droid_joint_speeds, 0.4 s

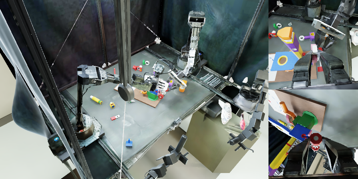R joints 38 1 42 -64 43 -118, -121 -109 98, 28 63 -72, -82 -24 -52, 29. L joints -26 12 15 76 38 -98, -111 -51 189, 26 -83 -50, -95 -31 1, 11. Camera -682 661 1017, 54 -46 -71, -66 -75 0

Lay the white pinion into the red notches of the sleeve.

[0.00, 0.00, -0.01, 0.03, 0.00, -0.03, 1.00, 0.01, 0.00, 0.00, 0.00, 0.00, 0.01, 1.00]
